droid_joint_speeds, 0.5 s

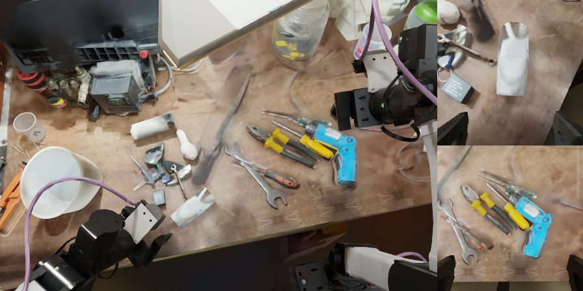R joints -14 74 91 -79 -7 -11, 275 -358 306, 48 0 -88, -2 -100 -1, 90. L joints -47 57 21 -6 9 6, 178 84 99, 39 -64 -66, -84 -54 3, 66. Camera -18 -19 857, 44 -9 -90, -20 -98 0

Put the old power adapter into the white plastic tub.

[0.00, 0.00, 0.00, 0.00, 0.00, 0.00, 0.00, 0.00, 0.02, -0.02, 0.05, 0.01, 0.01, 0.25]
